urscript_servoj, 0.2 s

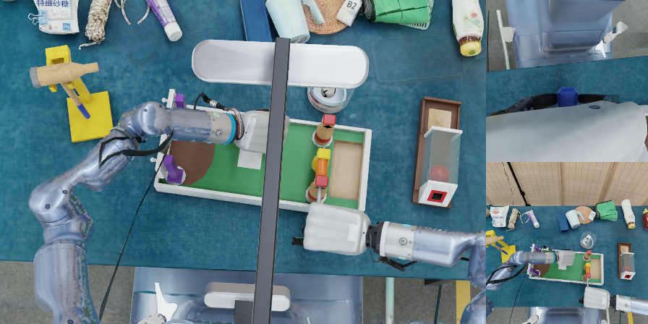R joints 50 -60 -14 -104 -126 62 -11, 209 -116 134, -16 20 -97, 8 98 19, 25, tips -6 96 115, -22 116 143, -25 79 89, -39 79 74, -58 82 68. L joints -58 -107 -66 -50 60 -45 118, 442 1 50, 19 16 -97, -8 -98 -18, 26, tips 3 96 120, 24 117 144, 24 77 86, 39 75 74, 56 75 66. Camera 32 7 1244, 28 2 -96, 6 -100 0
servoj([0.8804, -1.0525, -0.2374, -1.8091, -2.2003, 1.0866, -0.1882]) # right
rq_move(192) # right
set_thumb([-0.006, 0.096, 0.115]) # right
set_index([-0.022, 0.116, 0.143]) # right
set_middle([-0.025, 0.079, 0.089]) # right
set_ring([-0.039, 0.079, 0.074]) # right
set_little([-0.058, 0.082, 0.068]) # right
servoj([-1.0104, -1.8595, -1.1469, -0.8704, 1.0526, -0.7830, 2.0600]) # left
rq_move(191) # left
set_thumb([0.003, 0.096, 0.120]) # left
set_index([0.024, 0.117, 0.144]) # left
set_middle([0.024, 0.077, 0.086]) # left
set_ring([0.039, 0.075, 0.074]) # left
set_little([0.056, 0.075, 0.066]) # left

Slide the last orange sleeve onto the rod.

rq_move(255) # right
set_index([-0.022, 0.115, 0.143]) # right
servoj([-1.0117, -1.8300, -1.1384, -0.9104, 1.0566, -0.7793, 2.0147]) # left
rq_move(255) # left
set_index([0.024, 0.117, 0.143]) # left
